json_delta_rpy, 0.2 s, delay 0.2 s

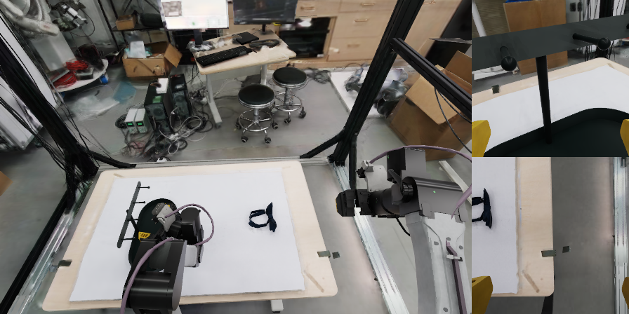R 277 -275 330, 46 1 -89, -2 -100 -2, 94. L 346 360 157, 38 92 -8, 92 -39 -9, 93. Camera -41 56 894, 67 0 -74, -3 -100 -3

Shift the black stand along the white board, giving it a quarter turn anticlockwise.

{"left": {"position": {"x": -1.3, "y": -4.9, "z": 2.3}, "rotation": {"roll": -0.3, "pitch": 0.1, "yaw": -0.7}, "grip": 1.00}}
